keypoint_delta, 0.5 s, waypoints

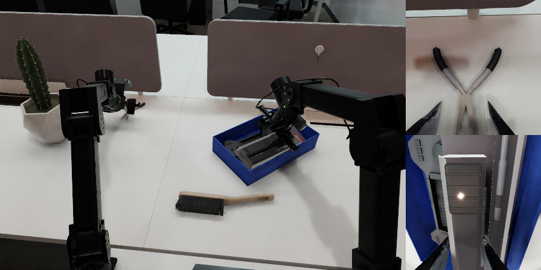R 206 614 684, -21 94 28, 52 35 -78, 39. L -310 671 931, 11 76 64, 99 -1 -15, 52. Camera 698, 0 65 76, 100 0 0

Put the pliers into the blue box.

R501517497525515467485487527 L501518511503500500494499502
